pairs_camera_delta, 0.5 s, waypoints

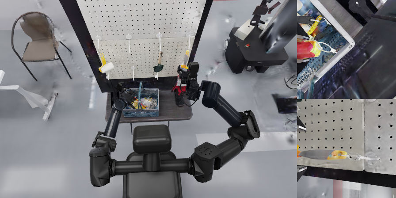R 218 -189 1018, -4 -74 67, 100 -6 0, 58. L -137 -28 1400, 4 -8 100, 70 -71 -9, 30. Camera 1400, -2 -46 -89

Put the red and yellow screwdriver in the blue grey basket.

R: position x=+12 y=-21 z=-26 rotation rx=+0.4 ry=-0.1 rz=+0.3 grip=-1 | L: position x=+17 y=+44 z=+64 rotation rx=-15.2 ry=+5.6 rz=-12.2 grip=-30
